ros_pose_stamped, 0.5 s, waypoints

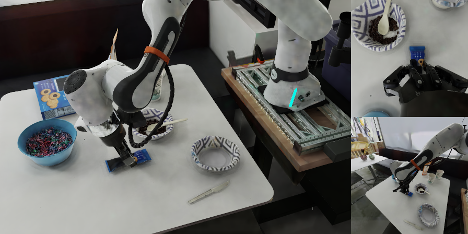R 608 128 13, -35 -3 -94, -9 100 0, 37. Camera 737 934 852, -25 -73 -64, -95 32 1
pose: {position: {x: 0.6077, y: 0.1283, z: 0.0134}, orientation: {x: 0.045, y: -0.983, z: 0.007, w: 0.178}}
gripper: {position: 0.0365}

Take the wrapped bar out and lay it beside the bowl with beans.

pose: {position: {x: 0.6072, y: 0.1288, z: 0.0154}, orientation: {x: 0.045, y: -0.984, z: 0.009, w: 0.174}}
gripper: {position: 0.0588}
